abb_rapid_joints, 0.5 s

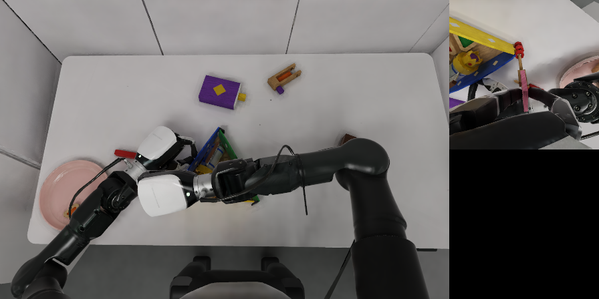R joints -62 -16 82 -13 -58 -5 8, 293 166 129, 40 30 -86, -44 89 10, 5, tips -9 140 166, -7 167 165, -14 119 104, -35 126 109, -55 129 107. L joints -16 40 -40 -6 22 -3 -5, 400 99 43, -5 -60 -80, 80 -51 33, 0, tips 1 140 169, -1 161 165, 10 120 106, 31 124 110, 49 127 105. Camera 150 -7 849, 32 2 -95, -2 -100 -3
T_ROB_R: MoveAbsJ [-61.8,-16.0,82.1,-12.6,-58.2,-4.6,7.7], vmax, fine, tool0;
T_ROB_R: g_MoveTo 4.8;
T_ROB_R: Set_thumb [-9.3,140.0,166.1];
T_ROB_R: Set_index [-6.9,167.4,164.7];
T_ROB_R: Set_middle [-13.7,119.1,104.2];
T_ROB_R: Set_ring [-34.7,125.6,109.1];
T_ROB_R: Set_little [-54.6,129.3,106.5];
T_ROB_L: MoveAbsJ [-16.4,40.2,-40.3,-5.7,22.4,-2.9,-5.2], vmax, fine, tool0;
T_ROB_L: g_MoveTo 0.0;
T_ROB_L: Set_thumb [1.5,140.3,168.5];
T_ROB_L: Set_index [-1.0,161.0,165.5];
T_ROB_L: Set_middle [10.4,120.4,106.5];
T_ROB_L: Set_ring [30.7,123.8,110.2];
T_ROB_L: Set_little [48.7,127.5,104.9];

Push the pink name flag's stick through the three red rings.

T_ROB_R: MoveAbsJ [-62.0,-16.3,81.0,-6.7,-51.2,-9.1,2.1], vmax, fine, tool0;
T_ROB_R: g_MoveTo 0.0;
T_ROB_R: Set_thumb [-9.3,139.8,166.2];
T_ROB_R: Set_index [-6.9,167.4,164.6];
T_ROB_L: MoveAbsJ [-16.4,40.3,-40.1,-5.5,22.3,-3.3,-5.0], vmax, fine, tool0;
T_ROB_L: Set_thumb [1.5,139.8,168.7];
T_ROB_L: Set_index [-1.0,160.6,165.3];
